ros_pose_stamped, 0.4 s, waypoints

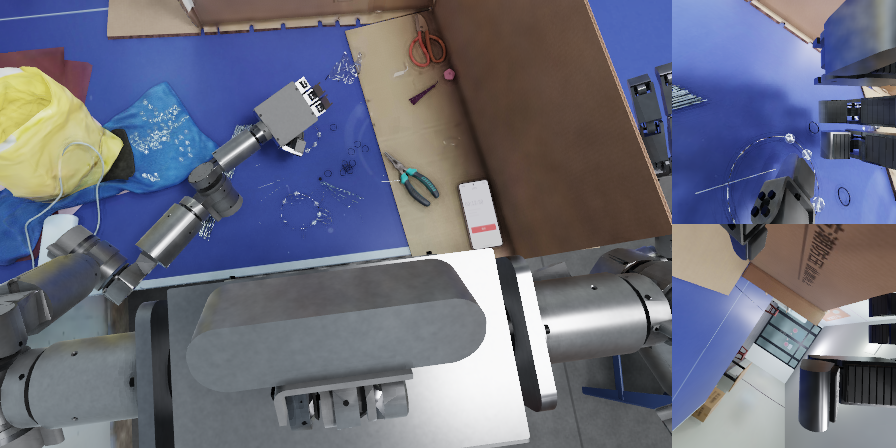R 263 -500 345, 94 0 -34, -34 1 -94, 124, tips -60 -28 152, -103 -170 146, -79 -190 142, -5 -90 64. L 486 27 40, 23 6 -97, 81 -56 16, 20, tips -57 93 118, -57 115 114, -33 139 122, -11 105 33. Camera 65 -2 910, 17 -2 -99, -12 -99 0
right_pose: {position: {x: 0.2632, y: -0.4998, z: 0.3449}, orientation: {x: -0.577, y: 0.581, z: -0.403, w: 0.409}}
right_gripper: {position: 0.1240}
right_thumb: {thumb_x: -0.0604, thumb_y: -0.0283, thumb_z: 0.1519}
right_index: {index_x: -0.1029, index_y: -0.1695, index_z: 0.1459}
right_middle: {middle_x: -0.0786, middle_y: -0.1902, middle_z: 0.1422}
right_ring: {ring_x: -0.0055, ring_y: -0.0899, ring_z: 0.0638}
left_pose: {position: {x: 0.4857, y: 0.0265, z: 0.0398}, orientation: {x: 0.876, y: 0.467, z: 0.117, w: 0.031}}
left_gripper: {position: 0.0198}
left_thumb: {thumb_x: -0.0570, thumb_y: 0.0925, thumb_z: 0.1181}
left_index: {index_x: -0.0569, index_y: 0.1153, index_z: 0.1136}
left_middle: {middle_x: -0.0329, middle_y: 0.1386, middle_z: 0.1221}
left_ring: {ring_x: -0.0111, ring_y: 0.1051, ring_z: 0.0327}

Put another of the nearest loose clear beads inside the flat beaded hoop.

right_pose: {position: {x: 0.2633, y: -0.4999, z: 0.3447}, orientation: {x: -0.577, y: 0.581, z: -0.403, w: 0.408}}
right_index: {index_x: -0.1028, index_y: -0.1695, index_z: 0.1459}
right_middle: {middle_x: -0.0786, middle_y: -0.1903, middle_z: 0.1421}
left_pose: {position: {x: 0.4862, y: 0.0273, z: 0.0523}, orientation: {x: 0.875, y: 0.468, z: 0.119, w: 0.027}}
left_gripper: {position: 0.0226}
left_ring: {ring_x: -0.0113, ring_y: 0.1051, ring_z: 0.0323}
